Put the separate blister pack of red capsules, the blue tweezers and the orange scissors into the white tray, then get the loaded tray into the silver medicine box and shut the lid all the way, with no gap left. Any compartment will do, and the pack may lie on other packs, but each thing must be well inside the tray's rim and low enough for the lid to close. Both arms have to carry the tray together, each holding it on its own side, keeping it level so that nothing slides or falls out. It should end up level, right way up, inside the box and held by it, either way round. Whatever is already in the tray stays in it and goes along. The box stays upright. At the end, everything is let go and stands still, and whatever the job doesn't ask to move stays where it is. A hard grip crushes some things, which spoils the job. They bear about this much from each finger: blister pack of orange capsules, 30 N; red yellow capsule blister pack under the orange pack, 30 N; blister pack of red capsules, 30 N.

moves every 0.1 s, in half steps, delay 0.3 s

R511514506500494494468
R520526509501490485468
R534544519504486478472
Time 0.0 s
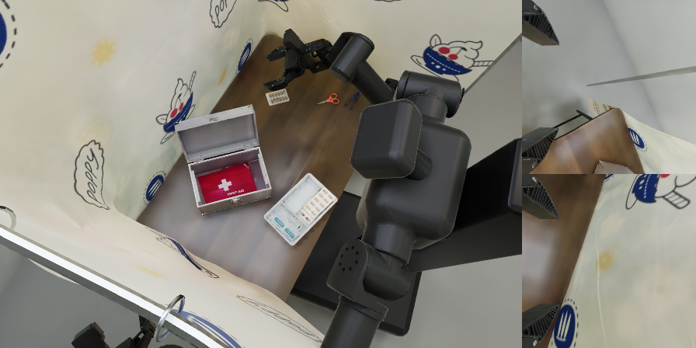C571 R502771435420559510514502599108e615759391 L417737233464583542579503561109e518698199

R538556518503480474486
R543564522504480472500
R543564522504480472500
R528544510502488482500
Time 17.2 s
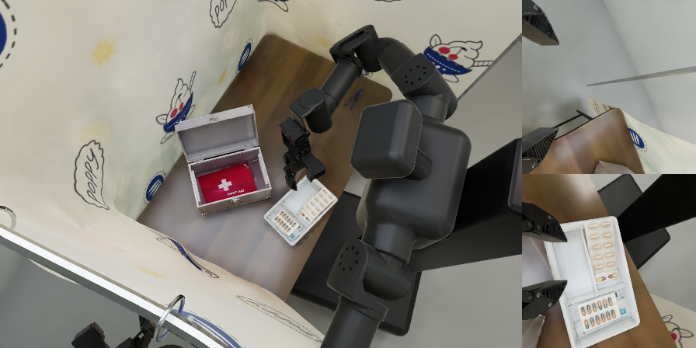C571 R537801344518593468413500451056e587729426 L417737233464583542579503561109e518698199

R522496555499514502500
R528498574500516500500
R520498550501510498500
R519498552503512499500
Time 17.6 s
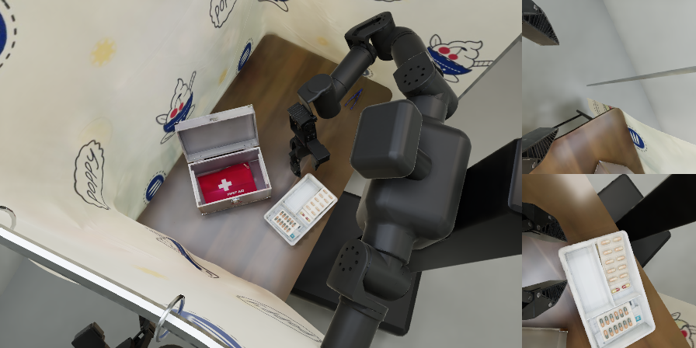C571 R541800355515593466409500459056e597723432 L417737233464583542579503561109e518698199

R524496558500514500500
R529498572500516500500
R520500550501510498500
R521502552503510499500
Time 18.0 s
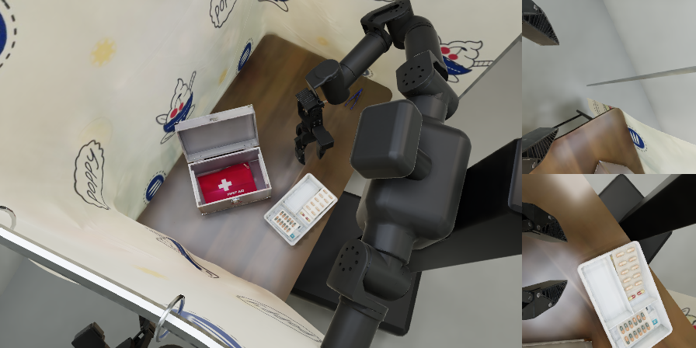C571 R546799366513593465406500467056e607714435 L417737233464583542579503561109e518698199

R524502558500514500500
R528504576503518499500
R519502552501512498500
R522504551500510500500
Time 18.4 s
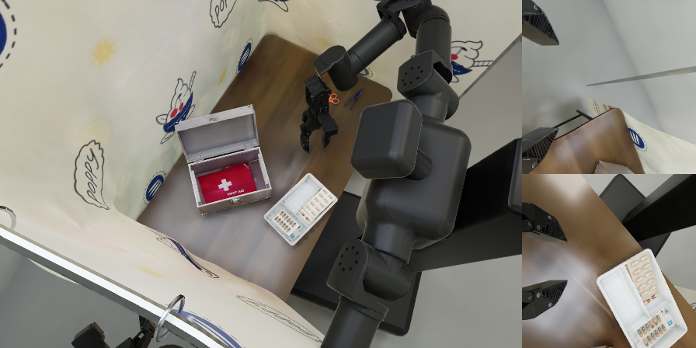C571 R550799377509593464403500475056e615705437 L417737233464583542579503561109e518698199

R526506558500514500500
R533508574503518499500
R525506549501510498500
R526508550501510498500
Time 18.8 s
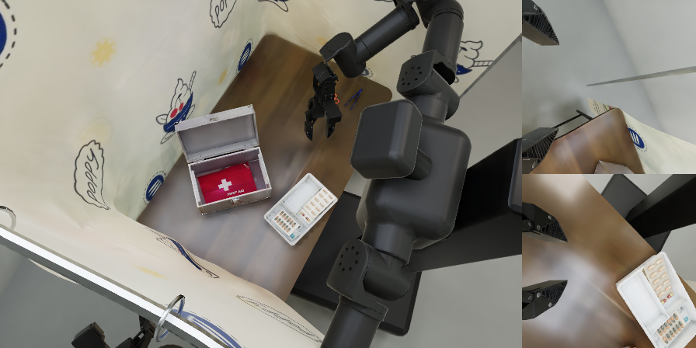C571 R554799388506593463401500484056e622697437 L417737233464583542579503561109e518698199

R528510557501514498500
R533514572501518498500
R523510547501512498500
R526510550501512498500
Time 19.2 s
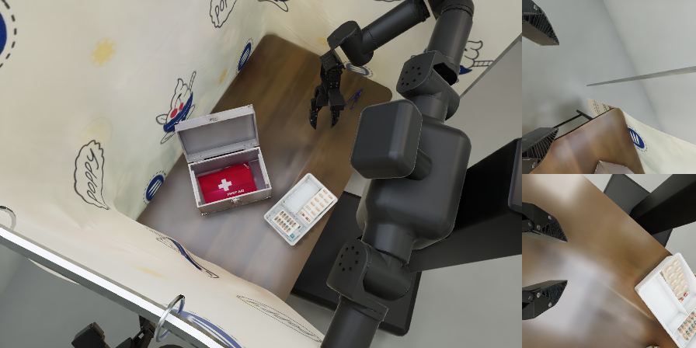C571 R558800399502593463400500493056e626691436 L417737233464583542579503561109e518698199

R528510557498514499500
R535514574501518498500
R525510549501512498500
R525510548501512498500
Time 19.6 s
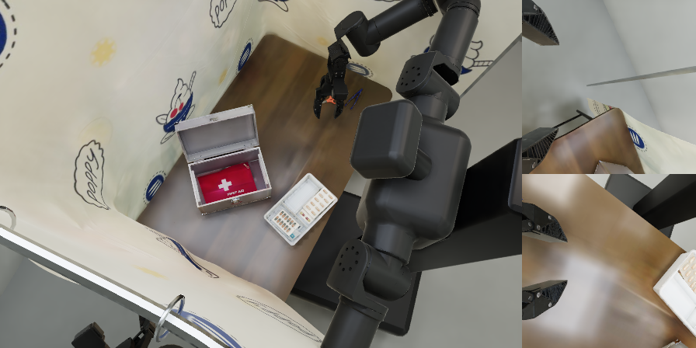C571 R563802410499593462400500502056e629687435 L417737233464583542579503561109e518698199

R526510556500514500500e496488501
R536514571501516498500e496488501
R527510548501510498500
R525510548501512498500
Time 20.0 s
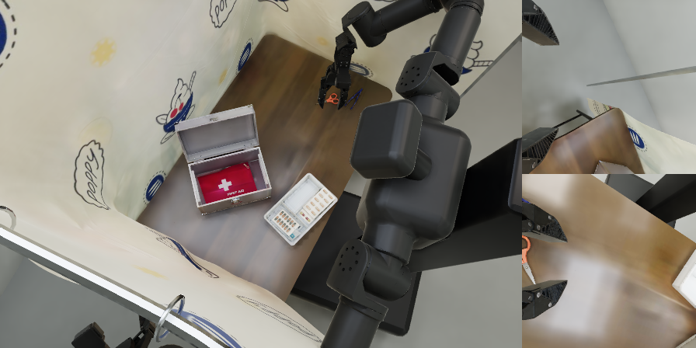C571 R567804421495593463401500511056e630685435 L417737233464583542579503561109e518698199

R524508558500514500500
R531514567501516498500
R522512544500512500500
R519510537500510500500
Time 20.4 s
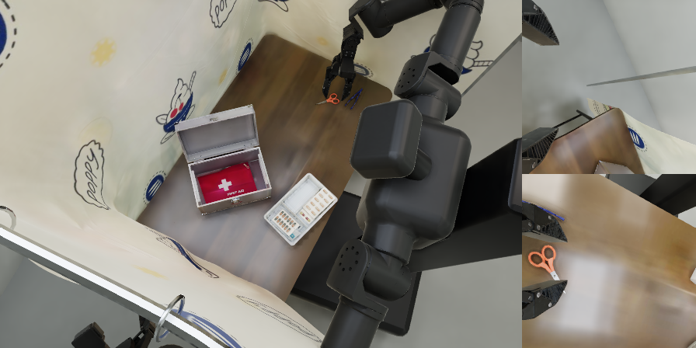C571 R572806432492593463402500520056e630684435 L417737233464583542579503561109e518698199

R517508534498508499500
R518508532501508498500
R514508524500506500500
R512506519500506500500
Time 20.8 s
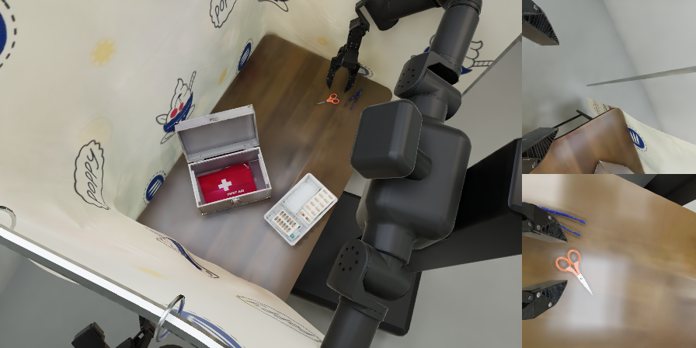C571 R576807442489593464404500528056e629686435 L417737233464583542579503561109e518698199

R511506517
R509504512498504499500
R507504511
R509504512500504500500
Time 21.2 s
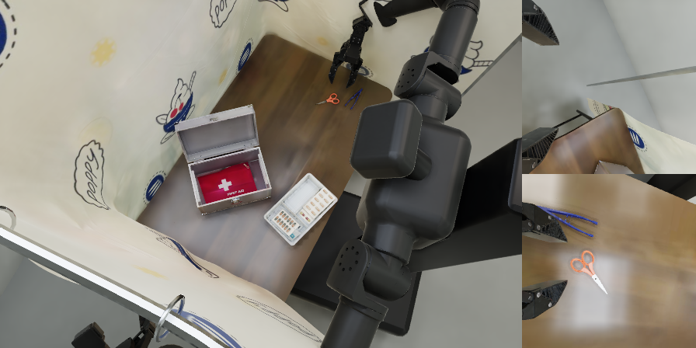C571 R579808448488593465405500532056e629687435 L417737233464583542579503561109e518698199

R507504511
R508504507
R504502501
R503502497
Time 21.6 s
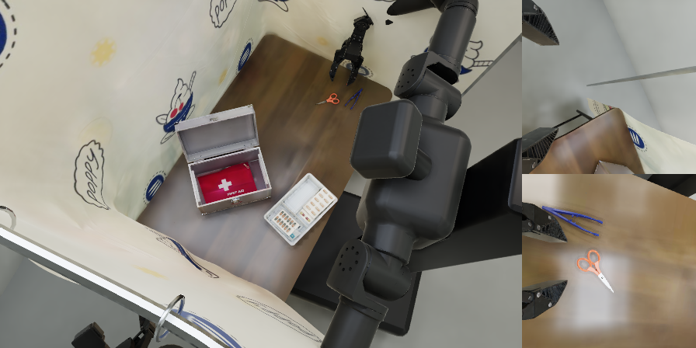C571 R579809450487593465406500535056e629688435 L417737233464583542579503561109e518698199

R501502496
R501502496
R503502497
hold
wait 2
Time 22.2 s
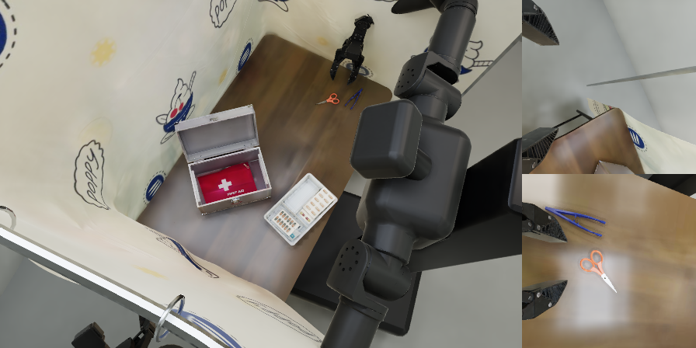C571 R580809451487593466406500535056e629689435 L417737233464583542579503561109e518698199

hold
R522496497500508500500
R544490497500516500500
R573490499499520496500
R574494495499522496500
R567498492501518498500
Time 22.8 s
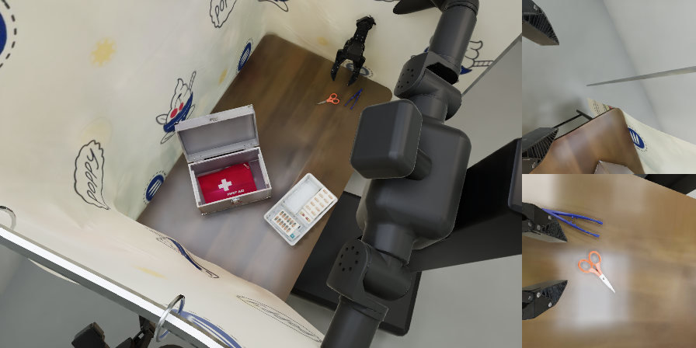C571 R582808450484593465408499539056e629687435 L417737233464583542579503561109e518698199

R544498495501510498500
R536500496499510497500
R529502496500512500500
R534504495501510498500
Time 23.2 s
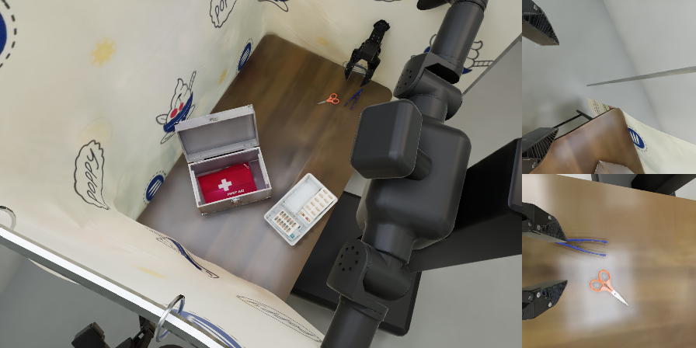C571 R594808449481593468414500550056e632680433 L417737233464583542579503561109e518698199

R527502495501508498500
R520502499500506500500
R520502499500506500500
R517502500
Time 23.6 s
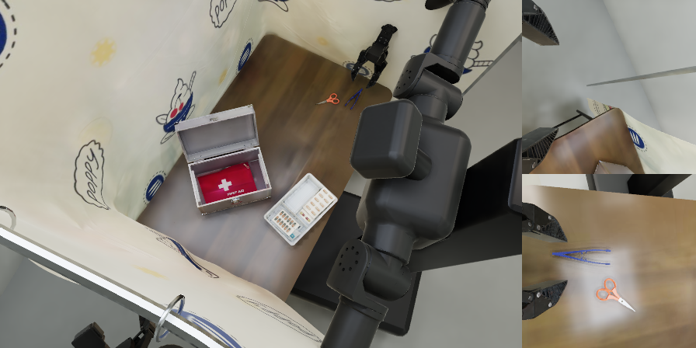C571 R599808448479593469417500556056e633678433 L417737233464583542579503561109e518698199

R518500498501504498500
R517500500501506498500
R513500500
R506500500
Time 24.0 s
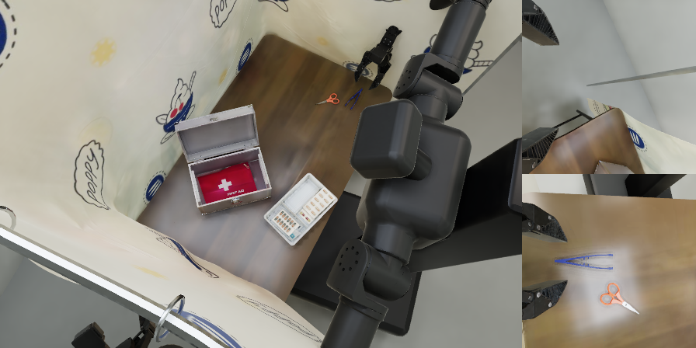C571 R603809448478593470420500559056e633678433 L417737233464583542579503561109e518698199

hold
R503498503
R503498503
R503498503
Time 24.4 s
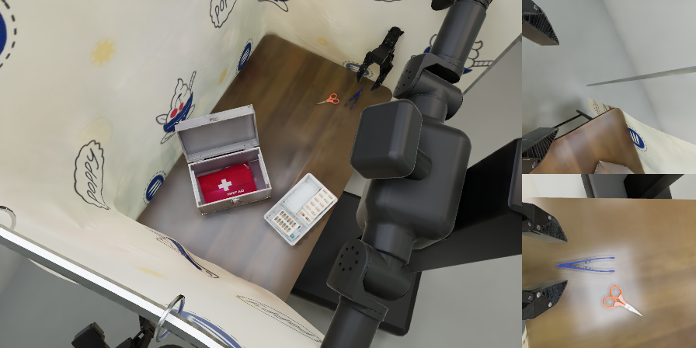C571 R604809447477593470421501561056e634677432 L417737233464583542579503561109e518698199

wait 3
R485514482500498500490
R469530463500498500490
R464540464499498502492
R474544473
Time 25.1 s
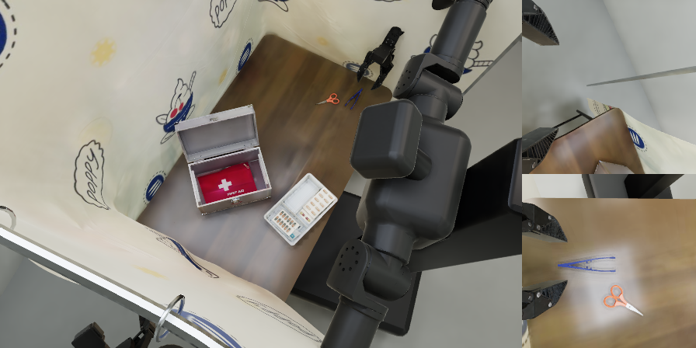C571 R605809447478593471421501561055e634678432 L417737233464583542579503561109e518698199

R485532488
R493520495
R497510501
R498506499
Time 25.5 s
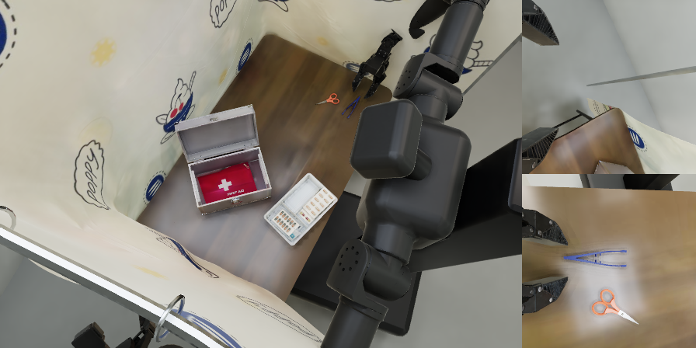C571 R600817442478593471421500561046e633681433 L417737233464583542579503561109e518698199

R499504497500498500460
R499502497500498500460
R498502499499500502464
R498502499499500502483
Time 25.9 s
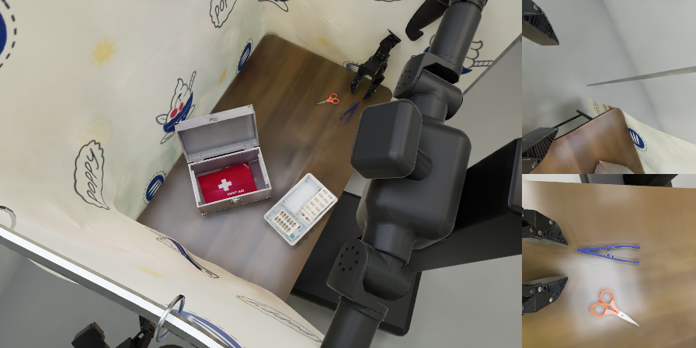C571 R599818442478593471420500561041e632683434 L417737233464583542579503561109e518698199

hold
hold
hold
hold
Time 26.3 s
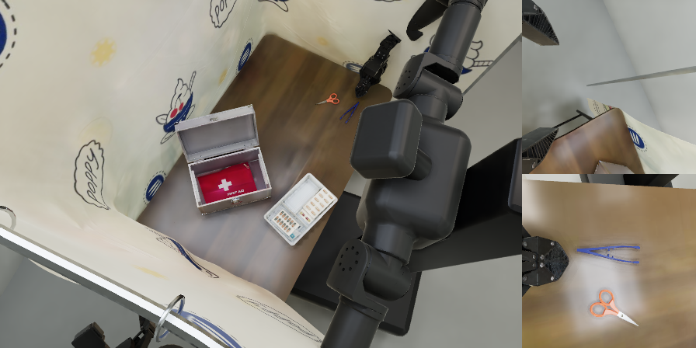C571 R599818442477593470420500560000e632683434 L417737233464583542579503561109e518698199

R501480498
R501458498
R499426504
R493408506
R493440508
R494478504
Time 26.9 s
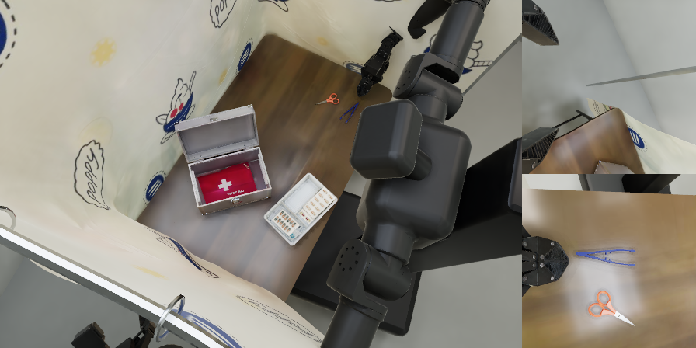C571 R600813441478593470420501560000e633679433 L417737233464583542579503561109e518698199

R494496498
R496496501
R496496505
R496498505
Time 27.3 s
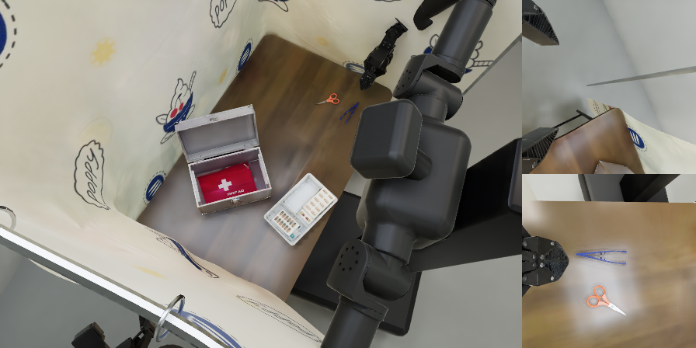C571 R600804441478593470420500560000e635670430 L417737233464583542579503561109e518698199

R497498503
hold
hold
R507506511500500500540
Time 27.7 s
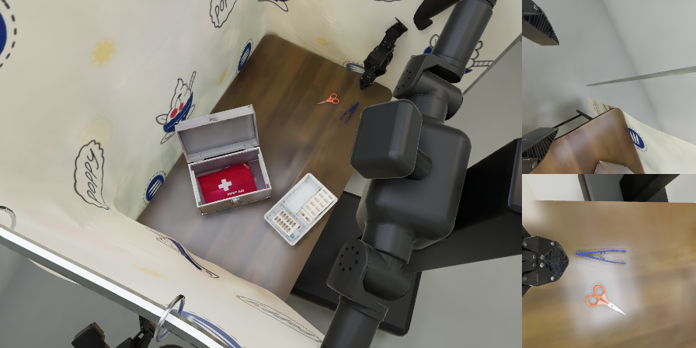C571 R600804441478593470420500560000e635671430 L417737233464583542579503561109e518698199

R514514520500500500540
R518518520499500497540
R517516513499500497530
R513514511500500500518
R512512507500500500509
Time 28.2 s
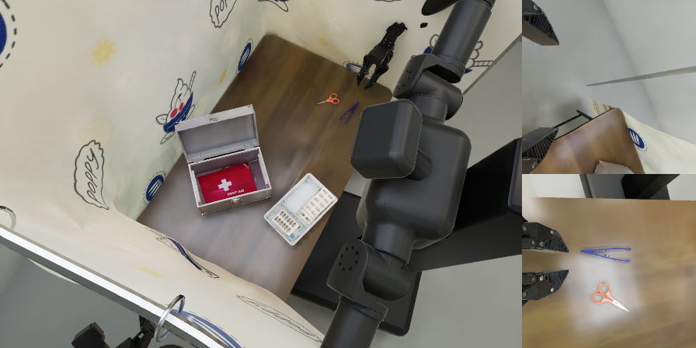C571 R601805444477593471420500560031e634672431 L417737233464583542579503561109e518698199

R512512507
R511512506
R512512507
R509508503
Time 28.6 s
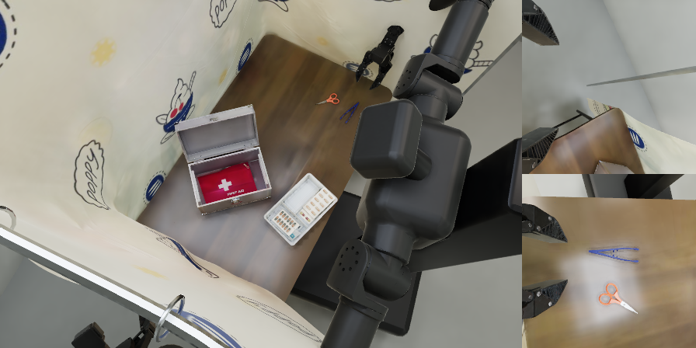C571 R603807447477593471420499560054e634675432 L417737233464583542579503561109e518698199

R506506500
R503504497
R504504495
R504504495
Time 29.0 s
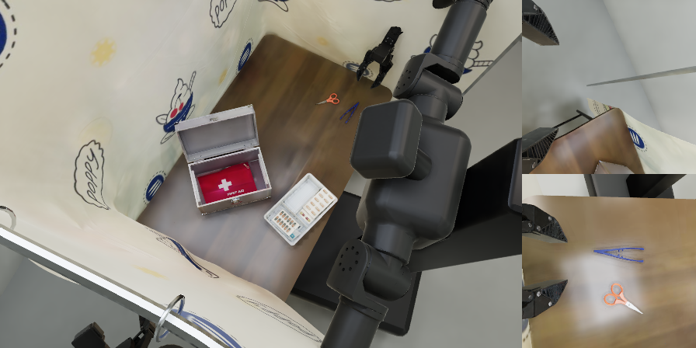C571 R604808449477593471420499560054e634677432 L417737233464583542579503561109e518698199

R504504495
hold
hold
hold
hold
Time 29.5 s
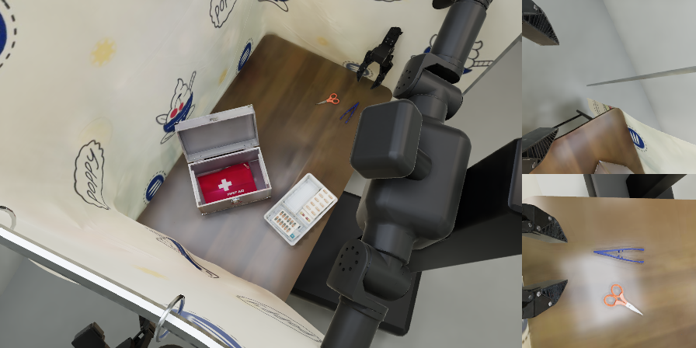C571 R604809448478593470420500560054e634677432 L417737233464583542579503561109e518698199

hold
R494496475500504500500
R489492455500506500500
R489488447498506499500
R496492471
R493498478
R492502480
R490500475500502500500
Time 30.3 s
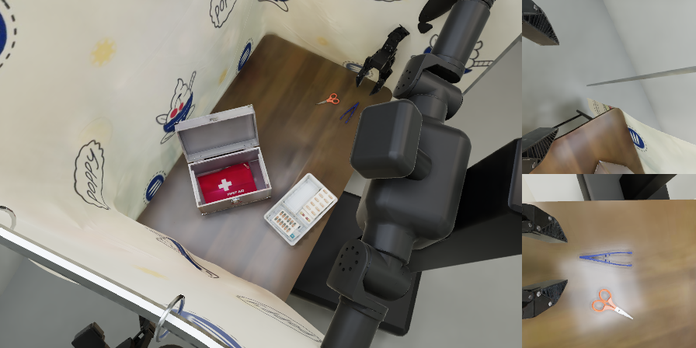C571 R602808441477593471422500563054e635673431 L417737233464583542579503561109e518698199

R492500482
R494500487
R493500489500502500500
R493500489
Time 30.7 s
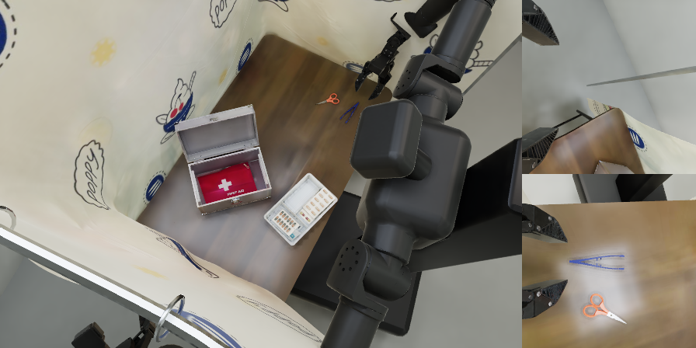C571 R601808436477593471423500564054e635671431 L417737233464583542579503561109e518698199

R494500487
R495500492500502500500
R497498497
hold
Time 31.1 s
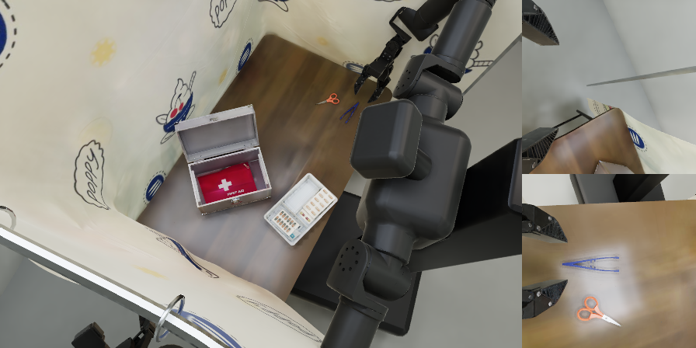C571 R600809433476593471423501564054e635671430 L417737233464583542579503561109e518698199

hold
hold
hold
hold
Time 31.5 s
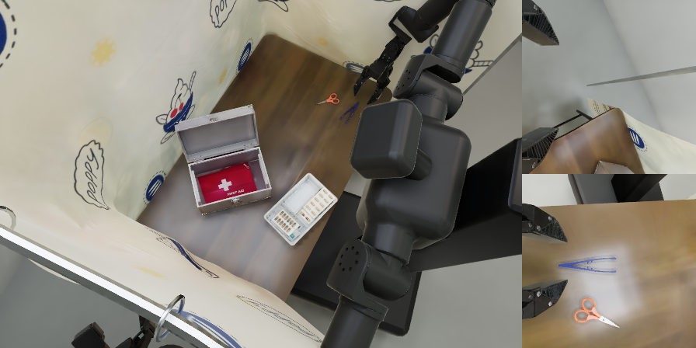C571 R600809432476593471424501565054e635671430 L417737233464583542579503561109e518698199

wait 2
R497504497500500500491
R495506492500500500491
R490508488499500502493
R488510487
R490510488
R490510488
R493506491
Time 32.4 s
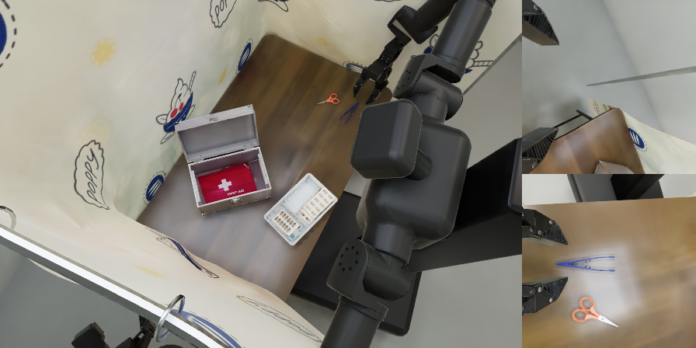C571 R598810431476593472424500565046e635671431 L417737233464583542579503561109e518698199

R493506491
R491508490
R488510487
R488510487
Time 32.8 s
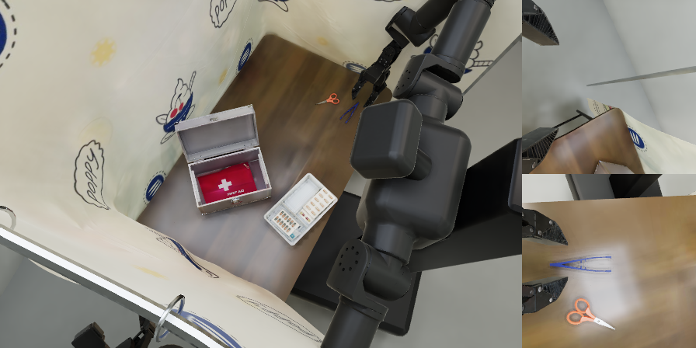C571 R597811430476593472424500565046e634672431 L417737233464583542579503561109e518698199

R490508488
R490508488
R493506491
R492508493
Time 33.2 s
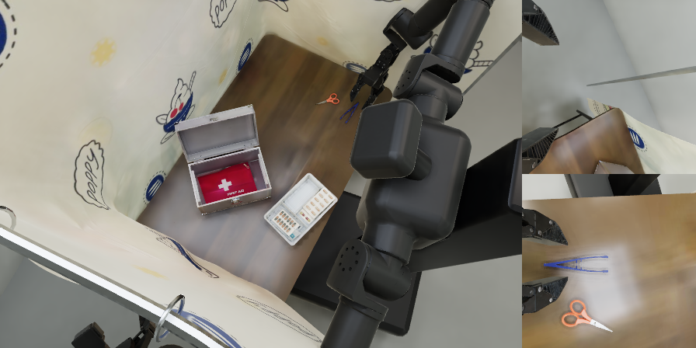C571 R596813428476593472424500565046e634673431 L417737233464583542579503561109e518698199

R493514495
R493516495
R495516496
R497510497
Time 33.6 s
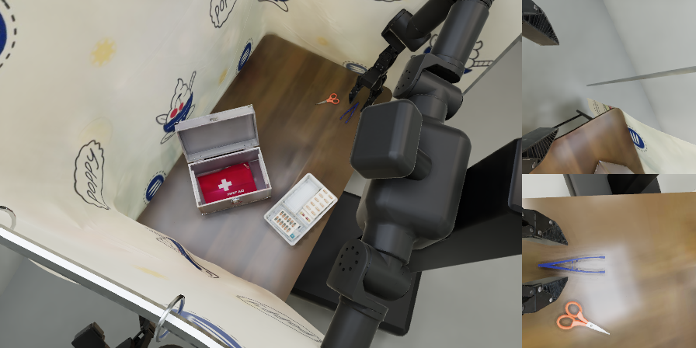C571 R595814427476593471424500565046e634674432 L417737233464583542579503561109e518698199

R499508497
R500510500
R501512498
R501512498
